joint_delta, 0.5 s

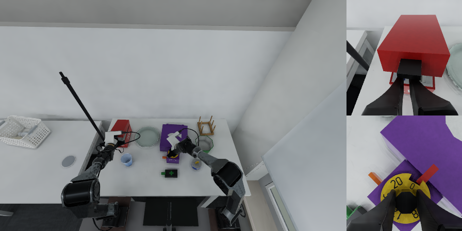R joints 39 106 -73 4 37 -6, 334 -17 93, 30 27 -92, 67 -74 0, 26. L joints 9 86 -39 0 -8 -1, 395 370 137, 80 18 -57, 17 -98 -7, 7. Camera -96 -5 934, 66 -1 -75, 1 -100 2

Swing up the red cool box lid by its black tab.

R536502497374508769496 L484538218505721499499
